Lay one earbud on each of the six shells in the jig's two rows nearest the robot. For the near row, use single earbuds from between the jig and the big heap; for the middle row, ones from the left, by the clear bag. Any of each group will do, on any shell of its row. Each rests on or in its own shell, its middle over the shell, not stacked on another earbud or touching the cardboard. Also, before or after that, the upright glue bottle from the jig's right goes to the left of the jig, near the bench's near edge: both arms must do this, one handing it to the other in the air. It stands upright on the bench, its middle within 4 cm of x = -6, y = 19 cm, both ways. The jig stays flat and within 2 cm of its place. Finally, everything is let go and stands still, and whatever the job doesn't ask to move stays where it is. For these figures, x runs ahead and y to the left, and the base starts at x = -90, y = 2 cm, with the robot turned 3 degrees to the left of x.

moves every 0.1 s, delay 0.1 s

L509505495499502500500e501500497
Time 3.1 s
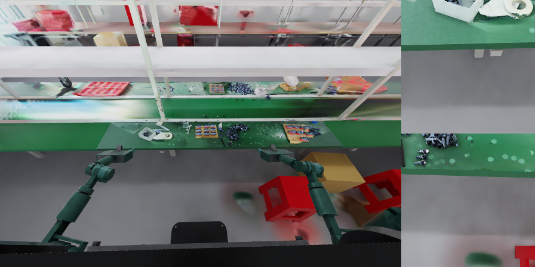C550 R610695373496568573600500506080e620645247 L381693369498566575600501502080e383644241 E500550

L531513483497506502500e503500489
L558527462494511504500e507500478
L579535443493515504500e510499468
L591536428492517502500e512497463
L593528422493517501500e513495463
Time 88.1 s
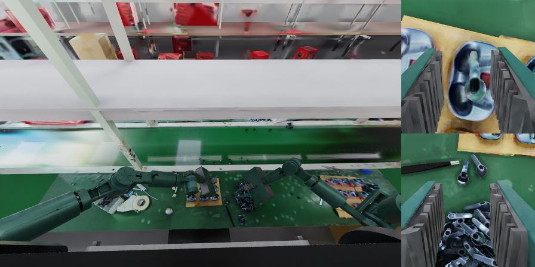C550 R552697310451587493484499599024e640629268 L520716328548587513528498404025e433608297 E500550

L501494499
L500498500
hold
hold
hold
hold
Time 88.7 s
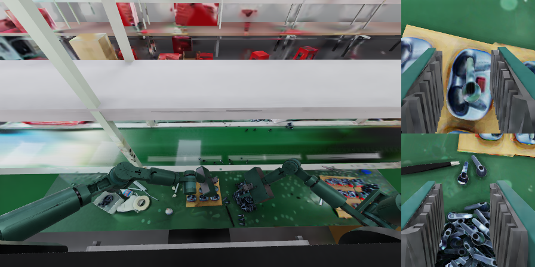C550 R552697310450587492484499599024e640630268 L521714328548587513528499404025e432606300 E500550

hold
hold
hold
L495500508502501500500e496499504
L480500530507503499500e484496516
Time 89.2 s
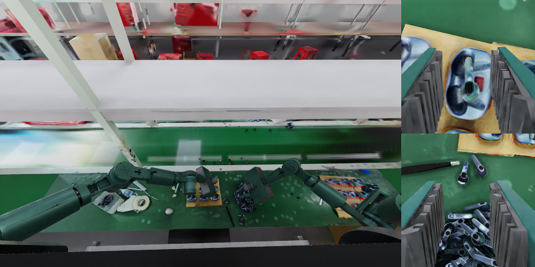C550 R552697310450587492484499599024e640630268 L520714328548587513527499404025e430605301 E500550

L459501551511507498500e468492530
L438501558511511499500e454486538
L417503550507512500500e444481541
L405504530501512501500e438476538
L397504509495511503500e437474532
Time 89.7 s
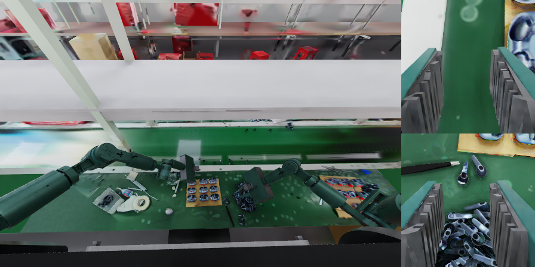C550 R552697310450587492484499599024e640630268 L490716350553583516511512401025e410599316 E500550

L401503491491510504500e442474523
L419499485490505503500e454479514
L450498487493503502500e472486508
L481499495e489495502
L497499499
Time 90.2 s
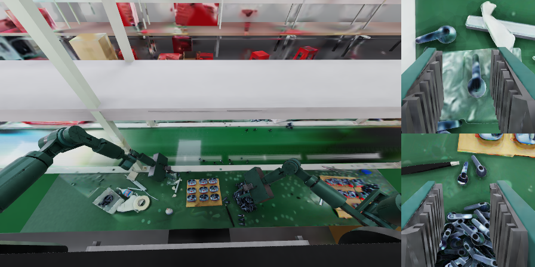C550 R552697310450587492484499599024e640630268 L450717346550587499499499400025e387589326 E500550

hold
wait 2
L502505498
L503511497500499500500
L503513496500498500500
L503513496
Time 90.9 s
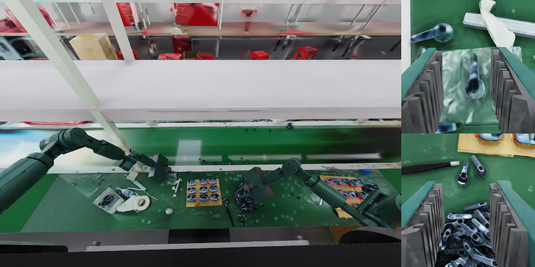C550 R552697310450587492484499599024e640630268 L451719345550587499499499400025e387591325 E500550

L502508497
L501508498
L500511500
L500507500
L500504499
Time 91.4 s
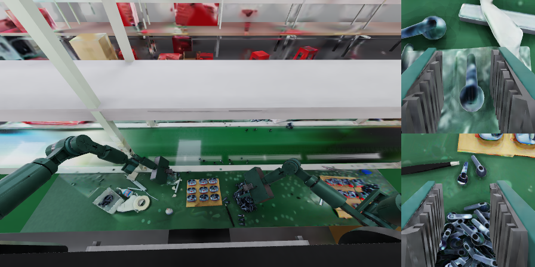C550 R552697310450587492484499599024e640630268 L452724345550587500500500400025e390597322 E500550

L500504499
L500502499500499500495
L500501499500499500495
L500500500500500500492
L500500500500500500492
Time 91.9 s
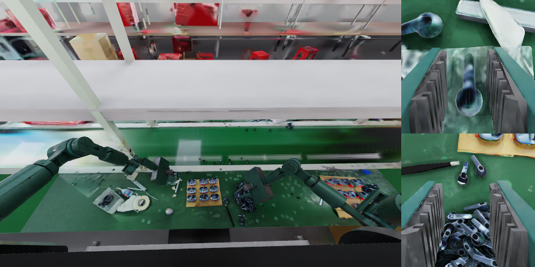C550 R552697310450587492484499599024e640630268 L452726344550587500501500400019e390598321 E500550

L500500500500500500492
L500500500500500500493
L500500500500500500494
L500499500500500500495
L500499500500500500495
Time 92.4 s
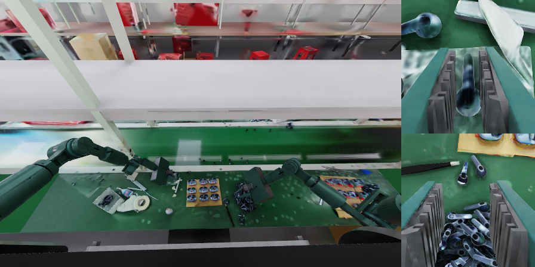C550 R552697310450587492484499599024e640630268 L452726344550587500501499400013e390598321 E500550

L500494501500500500506
L500488500
L500485500
L500485501
L500486501
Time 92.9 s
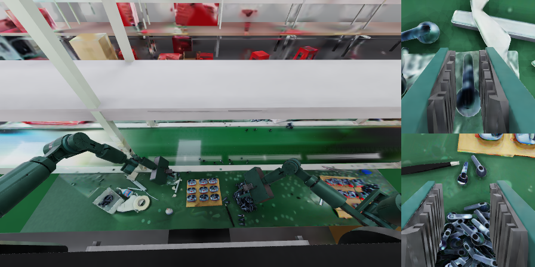C550 R552697310450587492484499599024e640630268 L452722344550587499501499400013e388594323 E500550

L500485501
L500485501
L500491502
L500498502
hold
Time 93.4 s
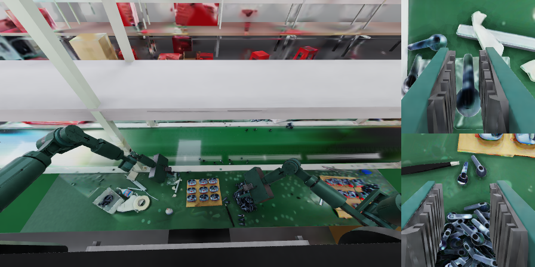C550 R552697310450587492484499599024e640630268 L452716344550587500501499400013e386589326 E500550

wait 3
L506500498e505500500
L521502494e521501500
L540504490499500501500e541502498
L556504484e556502494
L567502478e565501488
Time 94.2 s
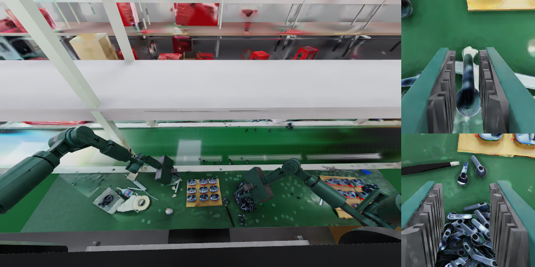C550 R552697310450587492484499599024e640630268 L463717341549587499502498400013e397589325 E500550

L569500474e567500482
L568497471e565498477
L561495473e556497475
L549494476501501499500e543497477
L528496484e524497486
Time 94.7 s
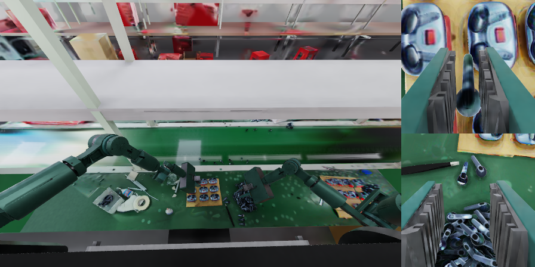C550 R552697310450587492484499599024e640630268 L498716329549587499501498400013e428589316 E500550

L511498493e509499494
L502499499
hold
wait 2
L502504500
L504509499
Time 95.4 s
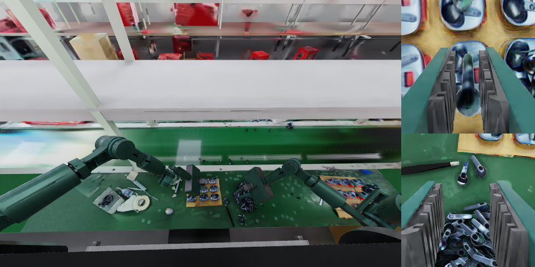C550 R552697310450587492484499599024e640630268 L503716326550587500501499400013e434589312 E500550

L503510498
L503508497e499511494
L502507498e497510496
L501507498
L500506499
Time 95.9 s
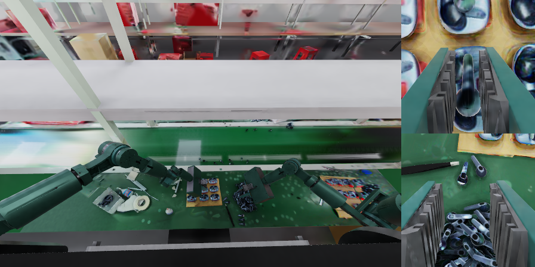C550 R552697310450587492484499599024e640630268 L505720326550587500501499400013e436594308 E500550

L500503499500500500514
L500500499500500500512
L500499500500500500506
hold
hold
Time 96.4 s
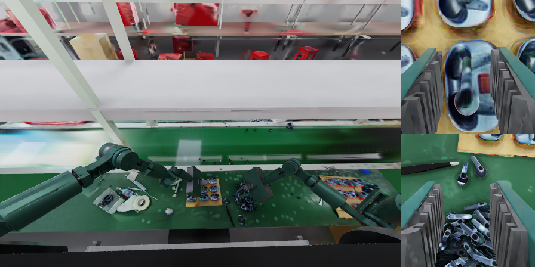C550 R552697310450587492484499599024e640630268 L504721326550587500501500400025e435595308 E500550

hold
L500494500
L500488500
L501485502
L500485503e485490515
L500489501e486495512
L499496502
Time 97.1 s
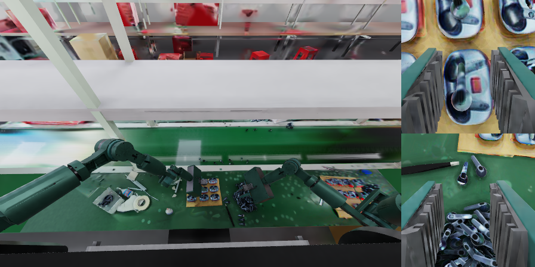C550 R552697310450587492484499599024e640630268 L505716325550587500501499400025e432591312 E500550

hold
hold
hold
L501499500e498500501
L503496501500501498500e496501502
L506494501500502496500e494501503
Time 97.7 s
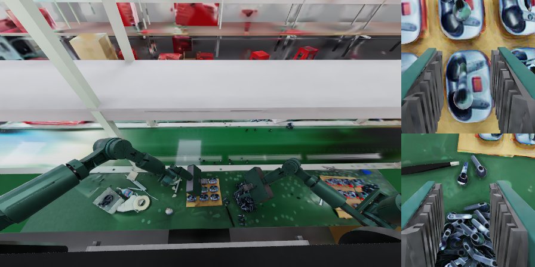C550 R552697310450587492484499599024e640630268 L505714325550586500500499400025e430590314 E500550

L509491503499501495500e491503504
L510488503499502494500e488503505
L509486505499503494500e486503505
L508485507499503493500e484504506
L506484509500504493500e482505506
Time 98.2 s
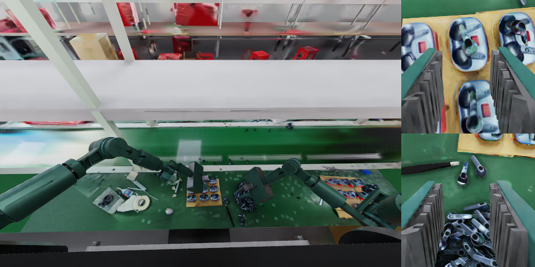C550 R552697310450587492484499599024e640630268 L510708328559580496496498400025e424592316 E500550

L503483510500504493500e480505506
L499483511501505494500e478505506
L493485512500505495500e477505506
L488487513501505496500e476505505
L482490515501504497500e474505504
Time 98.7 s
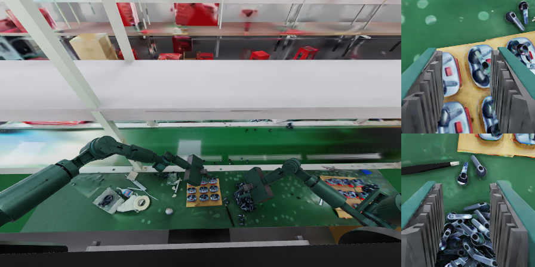C550 R552697310450587492484499599024e640630268 L510699334568573491487500401025e413594319 E500550

L477493517501504499500e474505503
L471496517502504501500e474505503
L465500518502504502500e473504502
L460504519501503504500e475504501
L457506518501502506500e475504500
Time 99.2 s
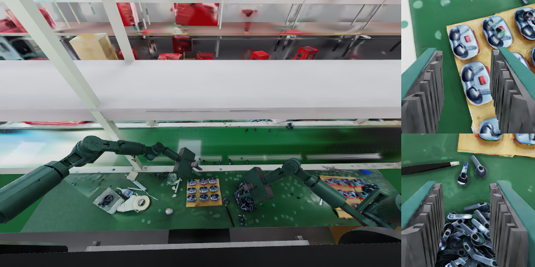C550 R552697310450587492484499599024e640630268 L495697343568573488480503402025e399597320 E500550

L454508517502502507500e475503500
L452510517502501507500e477502499
L452511516501500508500e479502499
L454511515500499508500e482502498
L456510512500499508500e483502498
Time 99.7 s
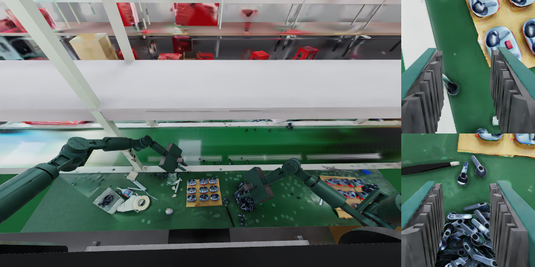C550 R552697310450587492484499599024e640630268 L471701351558581488477502403025e387598320 E500550

L461509510500499507500e485501498
L468508509501500506500e489501498
L476506506500499505500e491500499
L485503503500499503500e495500499
L493502502e497500500
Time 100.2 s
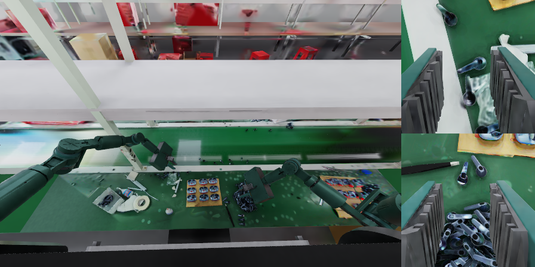C550 R552697310450587492484499599024e640630268 L455704355550586488478500402025e381599319 E500550

L496501502
L498501500
L498501501
L498501501
L498501501
hold
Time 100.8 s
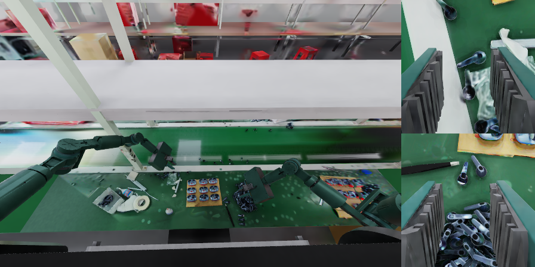C550 R552697310450587492484499599024e640630268 L454704355550586489478500402025e380599319 E500550

hold
hold
L499505500
L500509500
L500510499
L500509499
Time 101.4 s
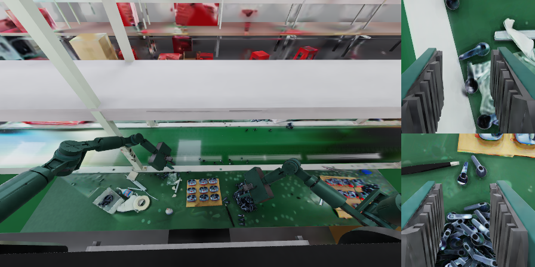C550 R552697310450587492484499599024e640630268 L453707356549587489479500402025e382601318 E500550

L500508500
L501507499
L501505499
L501505499
L500505500
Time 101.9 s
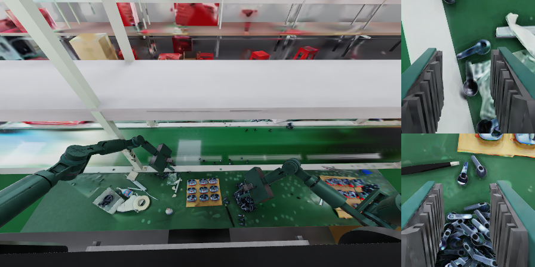C550 R552697310450587492484499599024e640630268 L453711356549587489479500402025e385605316 E500550

L500505499
L501505499
L501504499
L500504500
L500504500
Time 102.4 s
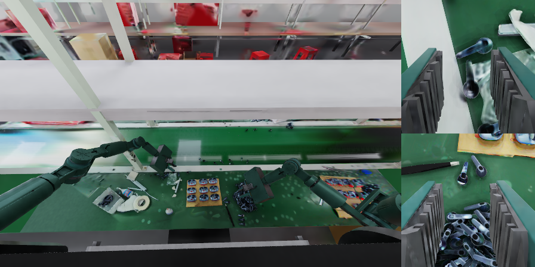C550 R552697310450587492484499599024e640630268 L453713356549587489479500402025e389607313 E500550

L501504499
L500504499
L500504499
L501504500
L501504499
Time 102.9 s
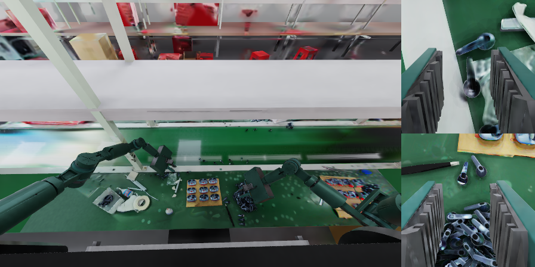C550 R552697310450587492484499599024e640630268 L453716356549587489479500402025e393610311 E500550

L501504498
L500502499
L501501500
hold
hold
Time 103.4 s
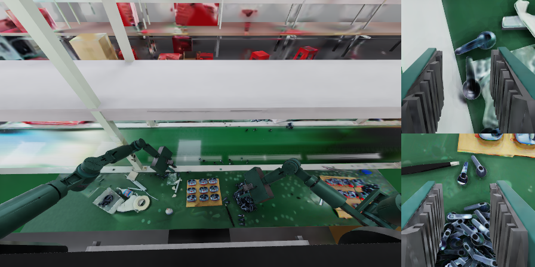C550 R552697310450587492484499599024e640630268 L453717356549587490479500402025e397613308 E500550

hold
hold
L500506499500498500500
L501512499500495500500
L501514498500495500500
L502511499500496500500
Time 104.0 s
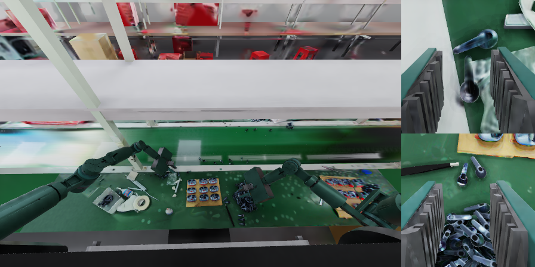C550 R552697310450586493484499599024e640630268 L453720355549587492483500401025e397614307 E500550

L501510499
L500512500
L500509500
L500505500
R500497500 L500504501
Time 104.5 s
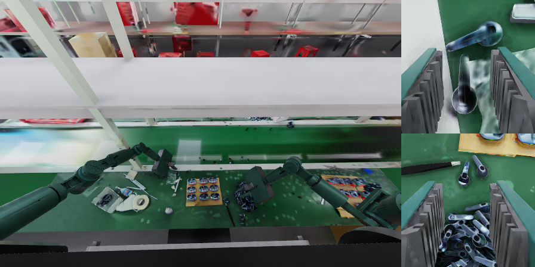C550 R556699309451587492483499599024e645633269 L458726354550587493486500401025e402619304 E500550

R500497500 L500503501500500500495
L500502500500500500495
R500498500 L500501500500500500492
R500498500 L500500500500500500492
L500500500500500500492
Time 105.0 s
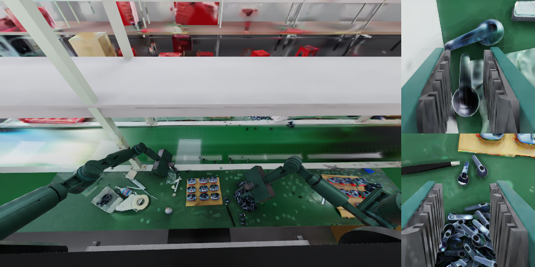C550 R556697309451587492483499599024e645633269 L458725354550587493486500401016e402619305 E500550

L500501500500500500493
L500500500500500500494
L500500500500500500495
L500500501500500500495
L500494500500500500506
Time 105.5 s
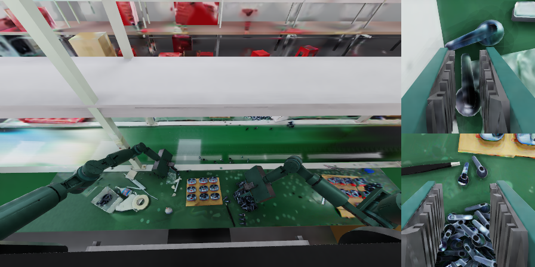C550 R556697309451587492483499599024e645632269 L458725354550587493486500401013e402618305 E500550

L500489500
L500485500
L500485500
L500485500
R501504500 L500485500
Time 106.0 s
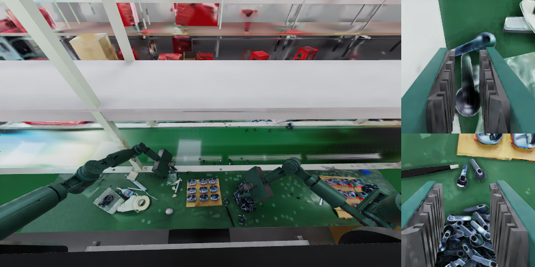C550 R551696310450586492484499599024e639629268 L454721354550587493486500401013e397614306 E500550

R500504500 L500484500
R500505499 L500491500
R501506499 L500497500
R501507500
R500506500
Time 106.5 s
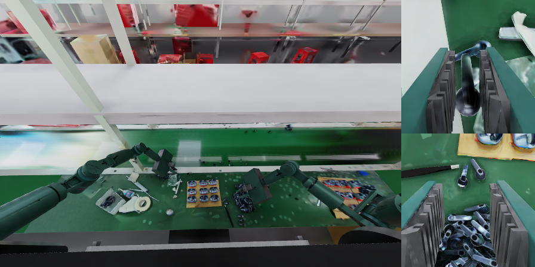C550 R557704309450586492483499599024e644633266 L459724352550587493486500401013e403618303 E500550

R500504500
R500502500
hold
hold
hold
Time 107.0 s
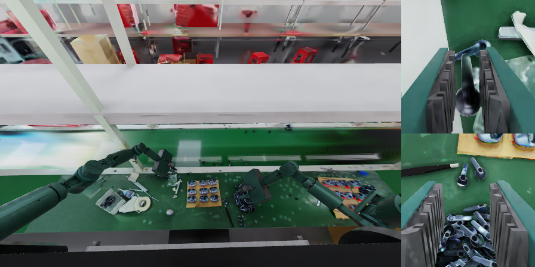C550 R557705309450586492483499599024e644633266 L459724352550587493486500401013e403617304 E500550

hold
L503500499e500498501
L512500496e502496504
L523501491500501499500e503494506
L531501486e505492508
L535501481e504489510
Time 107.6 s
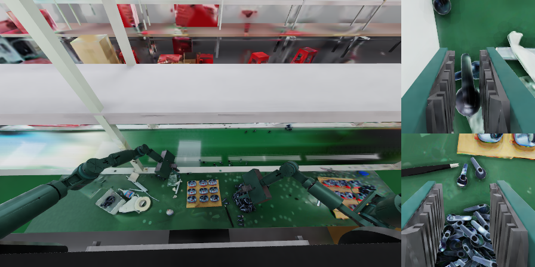C550 R557705309450586492483499599024e644633266 L465725350550586493486500401013e404616305 E500550

L537500475e504487511
L534499470e504487511
L530498468e504486511
L524497467e505486511
L517497468e505487510
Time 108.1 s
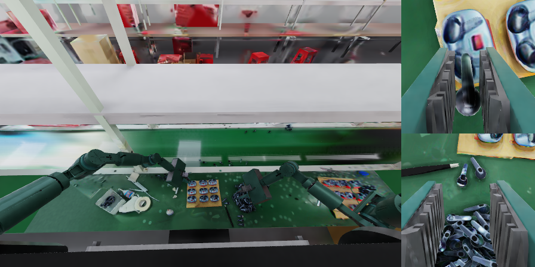C550 R557705309450586492483499599024e644633266 L484725334550586493486500401013e406609311 E500550

L512497470499499501500e504489508
L507497479e503492505
L504497487e501495504
L500499496e500497502
hold
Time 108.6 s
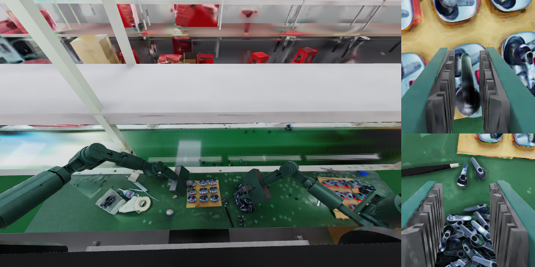C550 R557705309450586492483499599024e644633266 L489724323549587493487499401013e408605314 E500550

hold
hold
hold
L501504499
L503509498
L503510497
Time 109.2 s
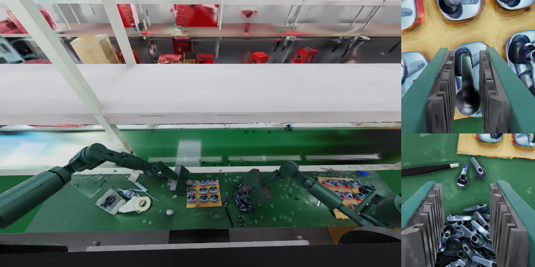C550 R557705309450586492483499599024e644633266 L489725323549587493487500401013e408605314 E500550

L503508496
L501507498
L500507499
L500505499
L500502499500500500514
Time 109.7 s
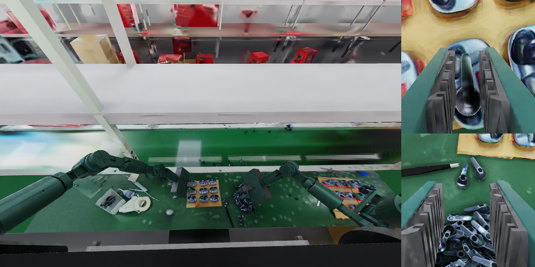C550 R557705309450586492483499599024e644633266 L490729322549587493487500401013e410610310 E500550

L500501499500500500512
L501500499500500500505
hold
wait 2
L500494500
L500488500
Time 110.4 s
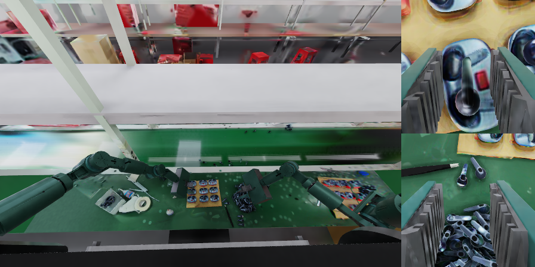C550 R557705309450586492483499599024e644633266 L490729321549587493487499401025e410610310 E500550

L501485500
L500485501
L500490502
L500496502
hold
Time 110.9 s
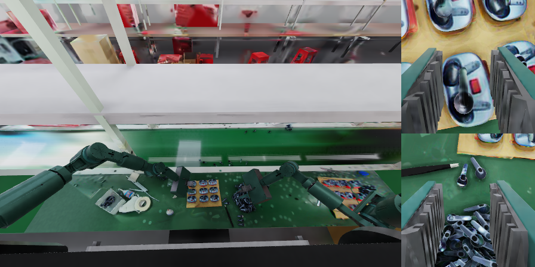C550 R557705309450586492483499599024e644633266 L491723321550587493487499401025e408604315 E500550

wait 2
L493498501e494497503
L478493505500500501500e482490510
L461486509499500503500e468482516
L451478511e456474519
L448470511e449469518
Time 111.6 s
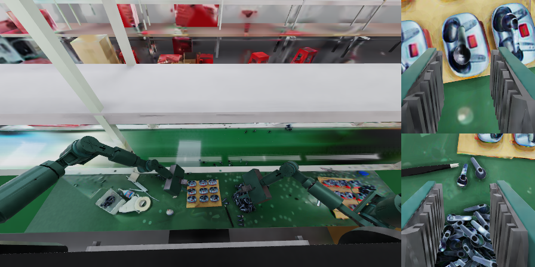C550 R557705309450586492483499599024e644633266 L479719323547588492487498401025e399599319 E500550

L452464508e447467513
L462463506501500498500e452470508
L474467503501500497500e462475503
L486479502e477485501
L495492501e492494500
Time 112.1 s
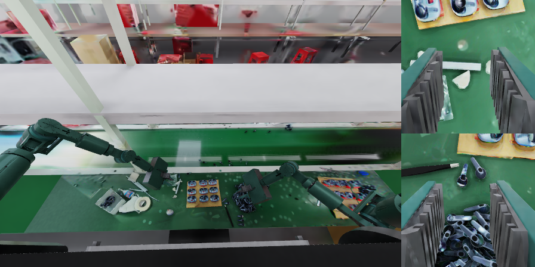C550 R557705309450586492483499599024e644633266 L459702325549587492487498401025e376584324 E500550

L499498500
hold
hold
hold
hold
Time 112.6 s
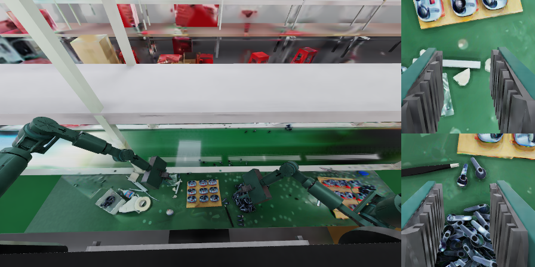C550 R557705309450586492483499599024e644633266 L458701325549587492487499401025e374583324 E500550

hold
hold
hold
hold
hold
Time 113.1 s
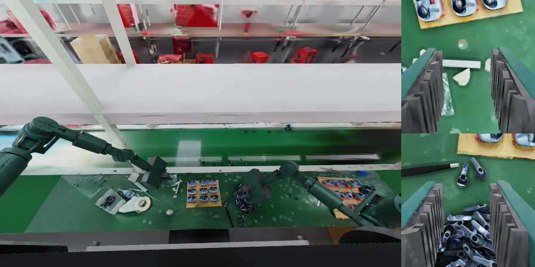C550 R557705309450586492483499599024e644633266 L458701325549587492487499401025e374583324 E500550

hold
hold
hold
hold
hold
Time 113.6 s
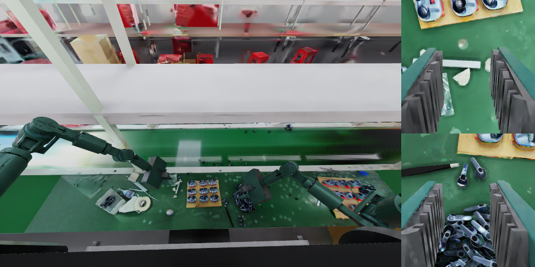C550 R557705309450586492483499599024e644633266 L458701325549587492487499401025e374583324 E500550

done
